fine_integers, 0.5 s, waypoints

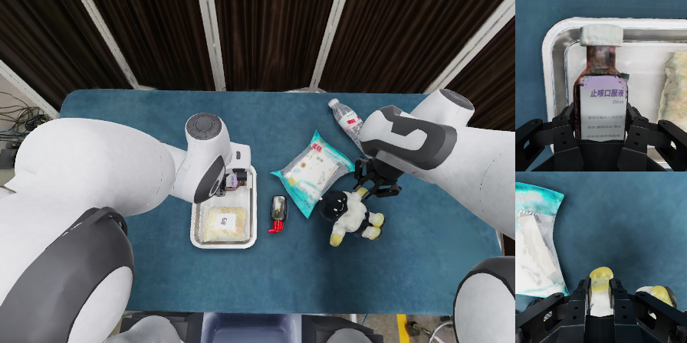R 418 -279 105, -26 23 -94, -65 -76 0, 19. L 444 114 37, 0 -1 -100, -100 -7 0, 50. Camera 161 0 868, 36 1 -93, 6 -100 1
41818,-27943,10494,-27900,10358,5010,1895,44426,11378,3685,22931,-21403,72,5034

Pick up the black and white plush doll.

41834,-27943,10510,-27905,10357,5005,0,44620,11381,3592,22960,-21428,54,1051
